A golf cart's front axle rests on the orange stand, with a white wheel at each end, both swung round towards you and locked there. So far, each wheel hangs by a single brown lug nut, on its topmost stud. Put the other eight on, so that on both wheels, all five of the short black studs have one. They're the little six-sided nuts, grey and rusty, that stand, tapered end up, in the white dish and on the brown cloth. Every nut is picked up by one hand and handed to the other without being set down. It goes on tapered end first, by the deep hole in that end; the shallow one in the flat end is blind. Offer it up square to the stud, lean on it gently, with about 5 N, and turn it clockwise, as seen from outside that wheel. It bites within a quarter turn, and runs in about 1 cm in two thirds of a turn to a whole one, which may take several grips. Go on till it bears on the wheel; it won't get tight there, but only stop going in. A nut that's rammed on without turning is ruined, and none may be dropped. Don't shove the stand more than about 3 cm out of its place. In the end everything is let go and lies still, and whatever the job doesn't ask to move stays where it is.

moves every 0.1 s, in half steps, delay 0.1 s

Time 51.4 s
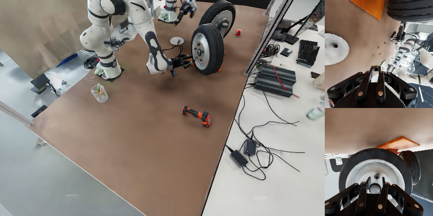C556 R554678485594501533467500594042e440568467 L521661579446551433501420439020e522547702

R490496494343506446500 L479432470442498501490
R475496492382500455500 L480444469442496499490
R461494491420494468500 L478454468443496497490
R437490497449484478500 L479470472444494495490
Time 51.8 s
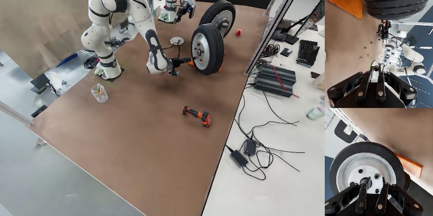C556 R553677485594501533474567570042e440568470 L519652573447529420503407464020e522547701

R415486503462478481500 L481480473444492495490
R406478521470476484500 L484490481453494494490
R402470536476478484500 L485494488459494495490
R411468545480480486500 L490494492467496496490
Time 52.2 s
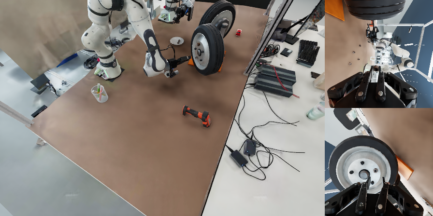C556 R544676486590502544473582551042e438565470 L517650569451510413502401488020e525549696

R418462556482482486500 L494492498477496497490
R421458563484482485500 L497492503486498499490
R423456570484482485500 L498488506490500498490
R437464557488488487500 L498486506492500499490
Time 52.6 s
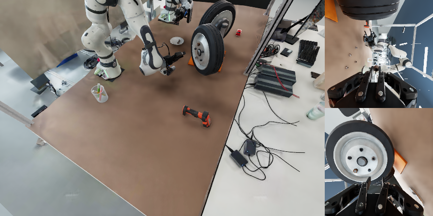C556 R534673493584502554472587540042e432561472 L516650567453503412501400497020e527550691

R443464563488488487500 L498486506494500500490
R444462570488486487500 L500490506
R442458582487482484500 L497494507
R451464569490486487500 L498496506
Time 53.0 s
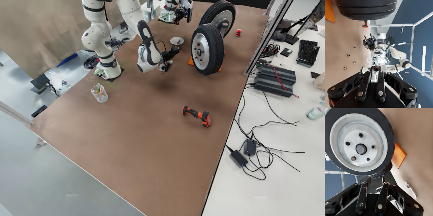C556 R528668502580502560474591533042e427557475 L516649567453500412500400499020e528550691

R453464570488486487500 L496496505
R453464574488486487500 L497496503
R452464584486482486500 L497496501
R460472568488486487500 L497496501
